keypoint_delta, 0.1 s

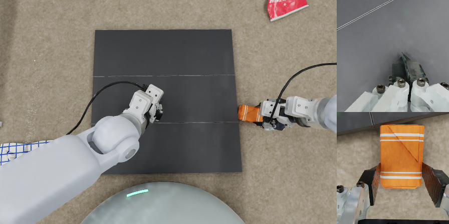R 306 707 112, -29 95 13, 21 -7 98, 51. L -19 706 168, 30 81 51, 86 0 -50, 0. Camera 732, 2 99 17, 100 -2 0

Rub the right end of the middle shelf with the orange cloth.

R496500512507497539490503459 L497506495497502497497502497
